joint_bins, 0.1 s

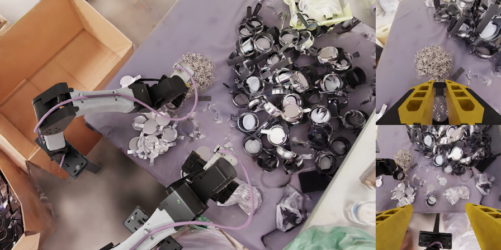R joints -9 69 83 -74 -8 -11, 269 -240 287, 52 6 -85, 8 -100 -2, 94. L joints -29 107 71 -11 -22 -20, 452 35 114, 73 1 -68, 0 -100 -2, 16. Camera 134 -259 1240, 19 16 -97, 66 -76 0

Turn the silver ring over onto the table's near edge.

134 119 111 145 124 128 255 131 129 139 112 136 121 0
